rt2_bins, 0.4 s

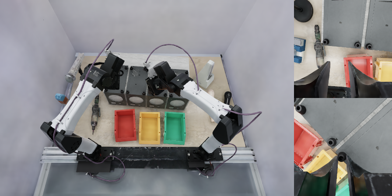R 303 -3 217, 41 53 -74, 68 -72 -15, 16. L 296 196 290, 61 11 -78, 0 -99 -13, 31. Camera -143 22 970, 47 -1 -88, 0 -100 1

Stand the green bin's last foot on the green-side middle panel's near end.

0 128 128 128 128 129 129 221 128 128 128 128 128 128 162
